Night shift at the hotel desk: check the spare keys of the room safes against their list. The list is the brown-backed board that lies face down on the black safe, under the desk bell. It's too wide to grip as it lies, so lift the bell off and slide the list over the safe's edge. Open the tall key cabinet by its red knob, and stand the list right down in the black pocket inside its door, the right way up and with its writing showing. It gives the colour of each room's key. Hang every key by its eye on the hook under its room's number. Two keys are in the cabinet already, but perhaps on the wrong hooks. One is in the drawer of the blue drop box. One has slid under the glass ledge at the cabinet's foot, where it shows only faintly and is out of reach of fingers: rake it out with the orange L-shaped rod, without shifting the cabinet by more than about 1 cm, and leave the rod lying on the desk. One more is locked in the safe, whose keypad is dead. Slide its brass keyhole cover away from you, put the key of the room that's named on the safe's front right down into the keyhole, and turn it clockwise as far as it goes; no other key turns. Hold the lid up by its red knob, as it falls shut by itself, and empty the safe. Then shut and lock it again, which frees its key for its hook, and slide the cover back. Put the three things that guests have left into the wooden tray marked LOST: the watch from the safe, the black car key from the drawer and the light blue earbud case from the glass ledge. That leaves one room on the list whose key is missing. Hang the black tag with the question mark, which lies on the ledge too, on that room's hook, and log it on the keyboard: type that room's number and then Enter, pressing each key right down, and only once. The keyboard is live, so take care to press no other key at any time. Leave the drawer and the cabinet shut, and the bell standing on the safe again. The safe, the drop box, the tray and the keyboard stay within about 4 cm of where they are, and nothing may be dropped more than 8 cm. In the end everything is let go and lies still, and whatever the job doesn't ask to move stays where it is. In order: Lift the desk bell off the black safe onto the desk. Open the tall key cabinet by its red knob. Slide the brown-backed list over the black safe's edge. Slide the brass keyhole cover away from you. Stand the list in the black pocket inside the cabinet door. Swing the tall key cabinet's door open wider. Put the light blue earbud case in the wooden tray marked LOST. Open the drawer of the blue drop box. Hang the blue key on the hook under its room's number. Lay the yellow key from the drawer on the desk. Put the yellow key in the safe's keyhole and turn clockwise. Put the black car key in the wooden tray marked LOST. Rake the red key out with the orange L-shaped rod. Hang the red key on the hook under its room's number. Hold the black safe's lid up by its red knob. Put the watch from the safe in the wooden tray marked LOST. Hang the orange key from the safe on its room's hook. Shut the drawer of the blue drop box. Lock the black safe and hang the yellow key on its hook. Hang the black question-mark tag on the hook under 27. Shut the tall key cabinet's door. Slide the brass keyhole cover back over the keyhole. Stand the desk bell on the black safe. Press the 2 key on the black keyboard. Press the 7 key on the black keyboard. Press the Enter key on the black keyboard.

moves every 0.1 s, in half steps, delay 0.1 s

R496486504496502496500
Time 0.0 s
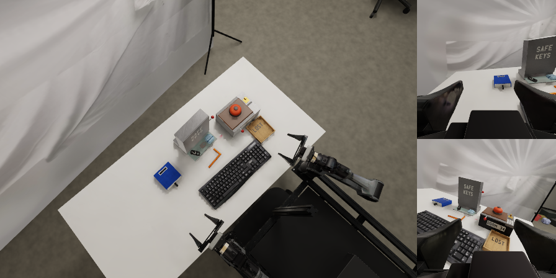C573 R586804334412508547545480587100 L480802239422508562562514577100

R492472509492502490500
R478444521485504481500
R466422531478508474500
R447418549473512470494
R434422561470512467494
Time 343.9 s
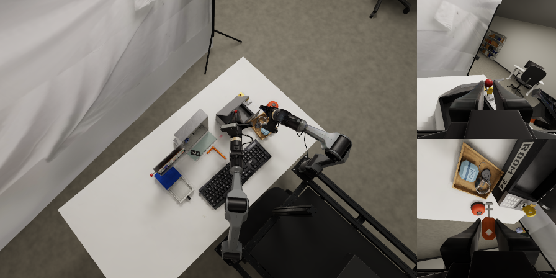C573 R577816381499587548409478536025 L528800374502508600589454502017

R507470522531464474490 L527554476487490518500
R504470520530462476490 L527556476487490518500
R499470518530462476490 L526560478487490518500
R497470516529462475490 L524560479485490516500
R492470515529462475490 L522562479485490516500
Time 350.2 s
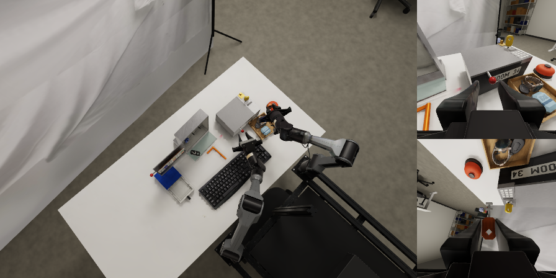C573 R571806383485561578406517469025 L537833355474536590596498529036

R432504473501492501490 L407500483488506484500
R454504482 L434508486490504488500
R454504482503496500490 L439512477488504489496
R447504478501494501490 L438516468484504488500
R435504473503492503490 L426518460481502488500
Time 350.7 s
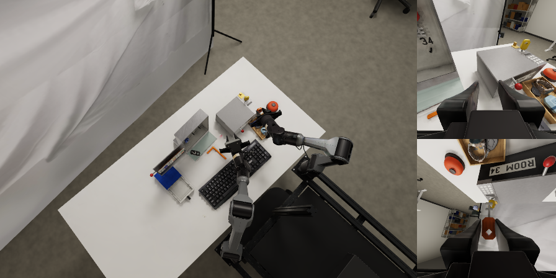C573 R558805378477560577408513463025 L521831352479543588596490527035

R451504480503494500490 L438516468484500491500
R450504481503494500490 L440518462484498491500
R444502479503494500490 L440520453483498490500
R434502475504492501490 L434524442478498488500
R450504481503494500490 L446522456483498492500
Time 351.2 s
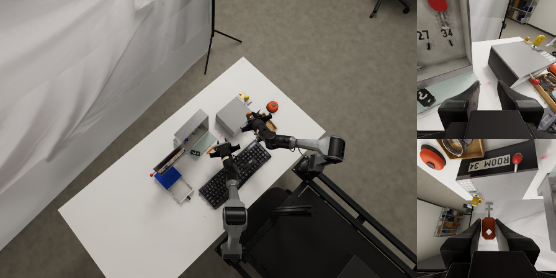C573 R544805372470558575411510456025 L509832344483554583595486529034

R450504481503494500490 L448522450483496492500
R444502479504494501490 L448524442481496491500
R432502473503492503490 L441528431477494490500
R450504481503494500490 L452524446483494492500
R450504481503494500490 L455524443481494494495
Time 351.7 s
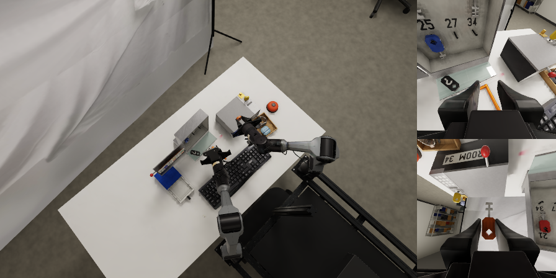C573 R531805366462556574414508450025 L497834334484563576593484533034

R441502479504494501490 L454526434480492492495
R431502475503492503490 L451528423476492491500
R450504481504494501490 L459526438483492492500
R450504481504494501490 L462526435481492494500
R442504477504492501490 L460526428478492494500
